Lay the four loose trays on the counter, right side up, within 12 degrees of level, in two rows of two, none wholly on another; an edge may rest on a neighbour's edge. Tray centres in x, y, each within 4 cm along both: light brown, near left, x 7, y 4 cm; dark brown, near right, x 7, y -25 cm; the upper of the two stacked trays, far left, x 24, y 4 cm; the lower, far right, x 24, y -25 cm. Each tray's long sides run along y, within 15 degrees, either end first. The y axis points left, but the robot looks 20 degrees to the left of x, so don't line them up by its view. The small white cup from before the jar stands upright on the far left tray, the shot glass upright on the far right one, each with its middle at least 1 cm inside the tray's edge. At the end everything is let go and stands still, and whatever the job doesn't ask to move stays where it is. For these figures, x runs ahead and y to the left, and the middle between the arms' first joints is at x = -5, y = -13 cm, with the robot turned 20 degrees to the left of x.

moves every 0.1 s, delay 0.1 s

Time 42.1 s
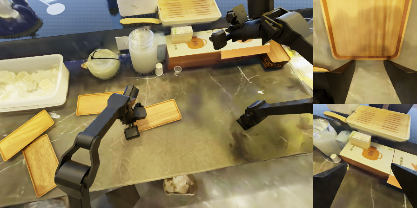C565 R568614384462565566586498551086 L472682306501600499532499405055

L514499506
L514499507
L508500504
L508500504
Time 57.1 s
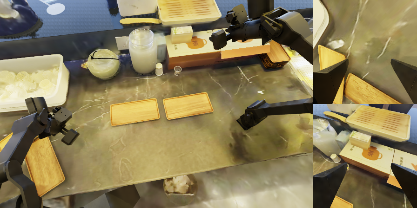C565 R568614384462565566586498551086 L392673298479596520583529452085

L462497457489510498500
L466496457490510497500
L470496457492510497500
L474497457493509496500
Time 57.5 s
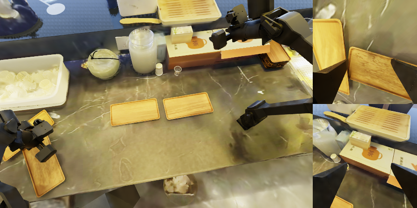C565 R568614384462565566586498551086 L375672279485599508575517436085

L477496458494508495500
L481495461495508495500
L485496464496508495500
L488496467497507496500
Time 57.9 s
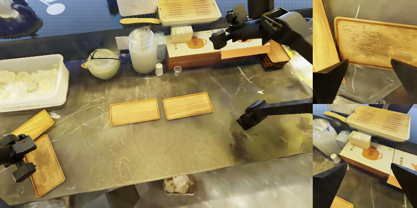C565 R568614384462565566586498551086 L367670263493600503568507427085

L490496470497506496500
L492497474498505496500
L494497479499505497500
L496498483499504497500
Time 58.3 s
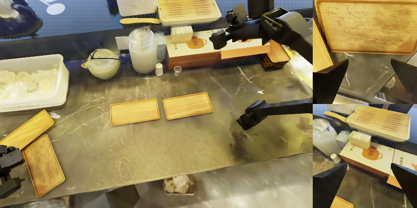C565 R568614384462565566586498551086 L363668252499600500562501422085

L498498488499503498500
L498498493
L499500497
hold
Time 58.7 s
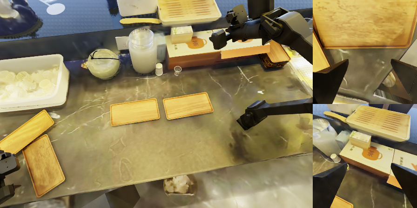C565 R568614384462565566586498551086 L362668248501600500559499419085

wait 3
L500506500
L499512501
L498515500
L498515500
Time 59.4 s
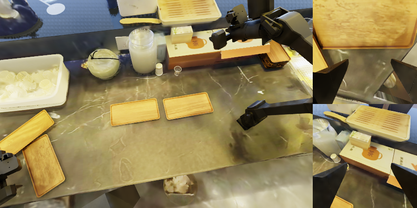C565 R568614384462565566586498551086 L362671248501600500559499419085

L499514501
L499514500
L499514501
L499515501
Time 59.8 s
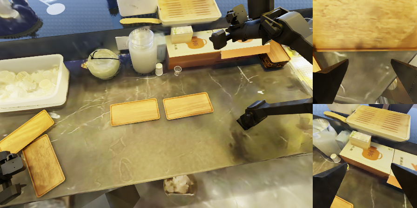C565 R568614384462565566586498551086 L361676248501600500559499419085

L499515501
L499513500
L505507501500499500500
L512502502500497500500
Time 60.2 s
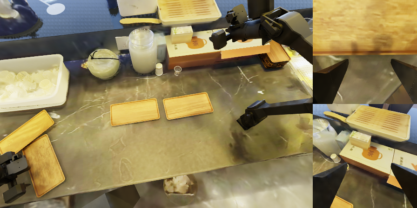C565 R568614384462565566586498551086 L361681248501600500559499419085

L515501503500496500500
L515501503501495499500
L515501502500496499500
L515500503500496500500
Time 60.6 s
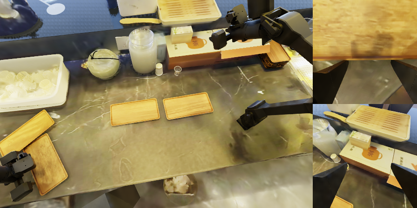C565 R568614384462565566586498551086 L367682249501600500563499423085

L515500503500496500500
L513501503500496500500
L513501502500496500500
L514500502500495500500
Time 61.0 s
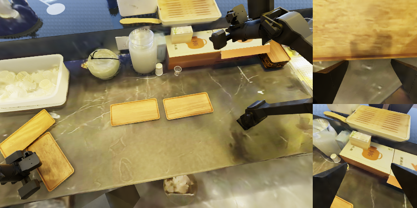C565 R568614384462565566586498551086 L372682250501600500567499426085

L515500503500495499500
L515501503500495499500
L515501503500495500500
L515500503500494500500
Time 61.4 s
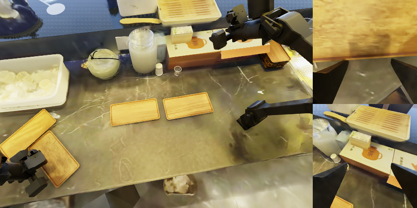C565 R568614384462565566586498551086 L378682251502600500572499431085

L515500503500494500500
L514500503500495500500
L514500504500496500500
L513500504500495500500
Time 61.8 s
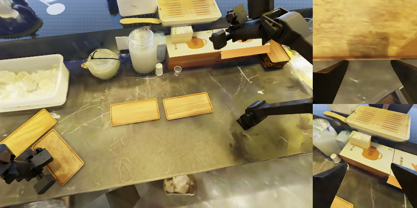C565 R568614384462565566586498551086 L383682253501600500577499436085

L514501504500494500500
L513501504500494500500
L514501505500495500500
L514500505500495500500
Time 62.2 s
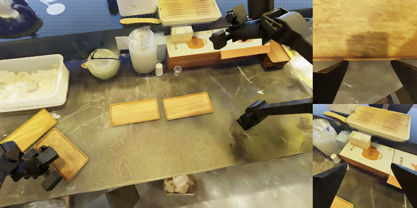C565 R568614384462565566586498551086 L389682255501600500582499442085

L514500505501495500500
L513500505501495499500
L513500505500495499500
L514500507500495500500
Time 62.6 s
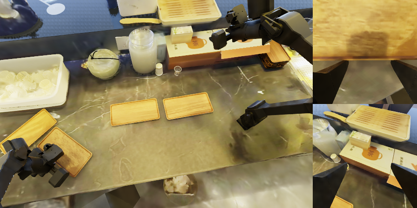C565 R568614384462565566586498551086 L394682257501600500585499448085

L514500506500495500500
L513500506500495500500
L513500507500495500500
L513501507500495499500
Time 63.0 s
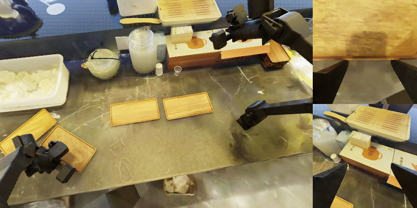C565 R568614384462565566586498551086 L399682259501600500589499454085

L513500507500494500500
L513500507500494500500
L513500508500495500500
L512500508500495500500
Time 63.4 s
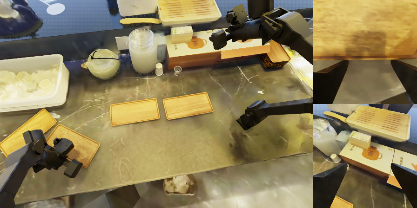C565 R568614384462565566586498551086 L405682262501600500592499461085

L512500509500495500500
L512500509500495499500
L511500509500495499500
L511500508500495500500
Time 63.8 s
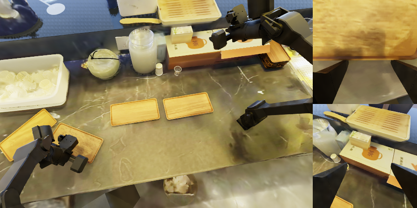C565 R568614384462565566586498551086 L409682265501600500594499467085

L510500508500495500500
L510500507500496500500
L508500506500496500500
L504500503
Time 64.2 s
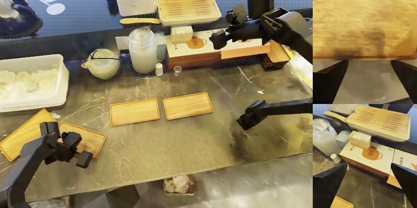C565 R568614384462565566586498551086 L413682268501600500596499473085

L504500504
L504500505500498500500
L504500503
L501494500
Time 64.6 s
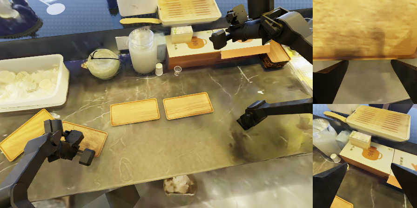C565 R568614384462565566586498551086 L415682270501600500597499476085

L499488497
L499485498
L499485497
L499487498
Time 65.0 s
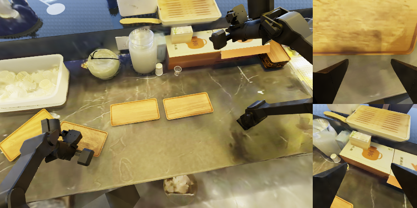C565 R568614384462565566586498551086 L415678269501600500597499477085

L499493498
hold
hold
hold
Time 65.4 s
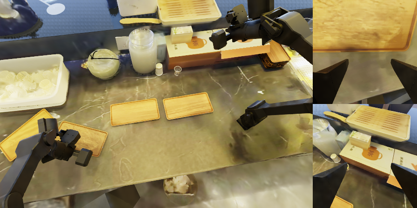C565 R568614384462565566586498551086 L415675269501600500597499476085

L500500500
L498500502500503500500
L496499505500506500500
L493498508500509500500
L491497510500512501500
L489496511500514501500
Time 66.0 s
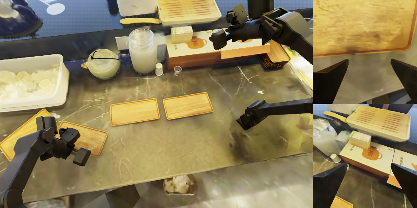C565 R568614384462565566586498551086 L413675271501600500595499467085

L487496513500516501500
L485496515500518500500
L483497515500520501500
L482497515500522501500
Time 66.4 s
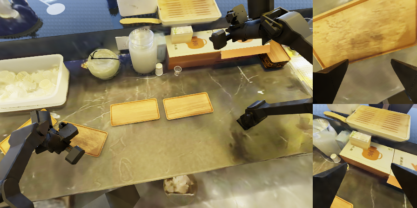C565 R568614384462565566586498551086 L408673276501600500584499446085

L481497516500523501500
L480498516499524500500
L479499516499524501500
L479499516500525501500
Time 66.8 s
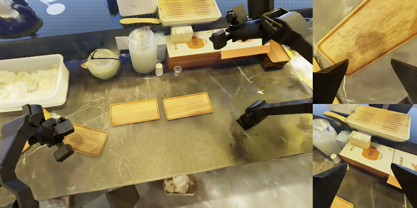C565 R568614384462565566586498551086 L401673282501600500566499425085

L478500515500525501500
L478501514500525501500
L479501512499524501500
L480501511499523501500
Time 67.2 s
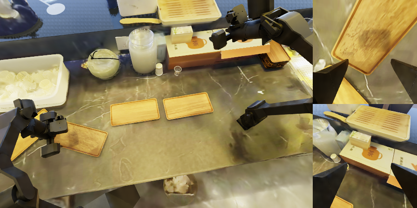C565 R568614384462565566586498551086 L392673288501600500532500405085

L480502511500522501500
L480503509500521500500
L482503508500520501500
L483502507500518501500
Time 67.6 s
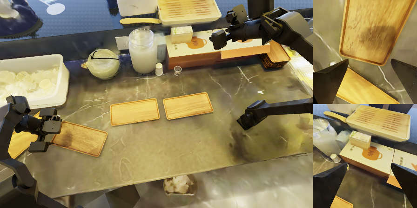C565 R568614384462565566586498551086 L384674292501600500502500400085

L487503506499515500500
L488502505499513500500
L490502503500510500500
L493502503500508501500
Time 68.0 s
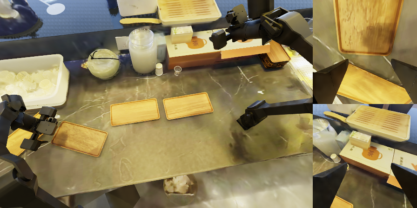C565 R568614384462565566586498551086 L379675294501600499482499402085

L496502502500504501500
hold
hold
hold
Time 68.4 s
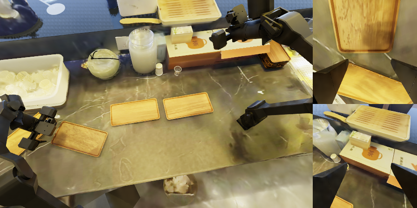C565 R568614384462565566586498551086 L378676294501600499476500403085

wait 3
L499506500500500500471
L498512499500500500471
L499515498500500500485
L499515499500500500507
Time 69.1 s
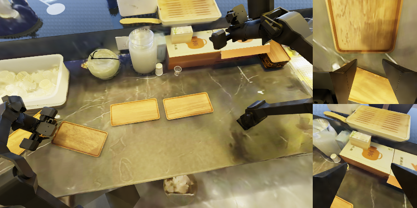C565 R568614384462565566586498551086 L377678294501600500477500403050

L499510499
L505505497
L512501496500499500500
L515501496
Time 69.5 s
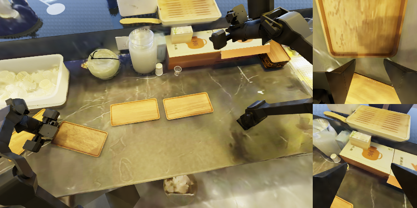C565 R568614384462565566586498551086 L378682293501600499477500403055

L515500497500498499500
L514500496
L514500495
L515501495500499500500
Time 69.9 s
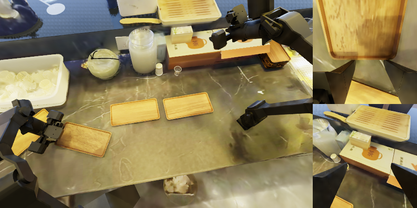C565 R568614384462565566586498551086 L384682291501600499479499402055

L514500496
L514501497500498500500
L514500496
L515500496
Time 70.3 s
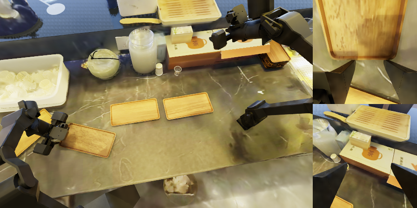C565 R568614384462565566586498551086 L389682290501600499480500402055

L515500496500498499500
L515501496
L514501496
L515501496500499500500
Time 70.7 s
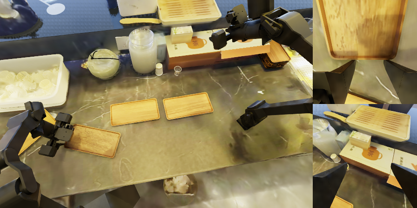C565 R568614384462565566586498551086 L395682288501600499483499401055

L513500496
L514500496500498500500
L515501497
L515500497500498500500
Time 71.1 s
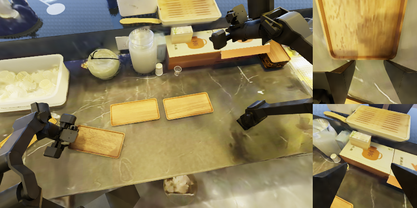C565 R568614384462565566586498551086 L400682287501600500484500401055

L515500497
L514500497500498499500
L515501497
L515500497500498500500
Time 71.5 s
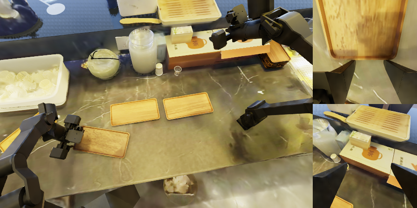C565 R568614384462565566586498551086 L406682286501600499487499401055

L515500497
L509500498
L509500498
L513500497500499500500
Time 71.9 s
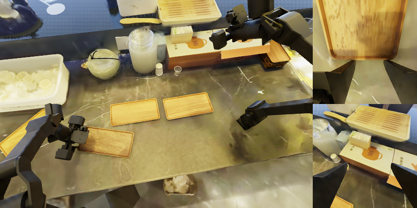C565 R568614384462565566586498551086 L411682285501600499488499401055

L516501496500498499500
L515501497
L515500497500498500500
L515500498
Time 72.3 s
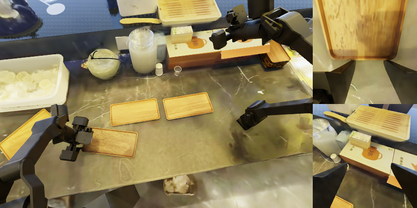C565 R568614384462565566586498551086 L415682284501600499490500400055

L515500497500498500500
L513500498
L513500498
L514500498500499500500
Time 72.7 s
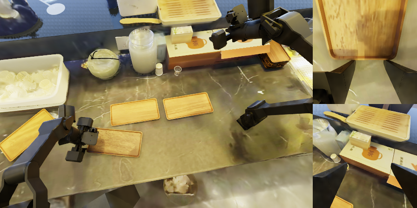C565 R568614384462565566586498551086 L421682283501600500493500400055

L515501498499498499500
L515500498
L515500498
L516500497500499500500
